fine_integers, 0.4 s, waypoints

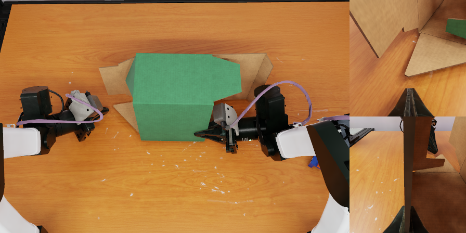R 288 -51 64, 0 97 -22, 100 -1 -2, 3. L 365 199 23, 49 -72 -49, -86 -50 -13, 0. Camera -7 -6 850, 40 2 -92, 0 -100 -2
28783,-5103,6351,-13899,-13497,-10820,261,36541,19908,2343,20440,-12825,12920,0

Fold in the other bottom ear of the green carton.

28809,-5124,6338,-13903,-13496,-10822,0,35942,19780,1156,20458,-12877,12821,0
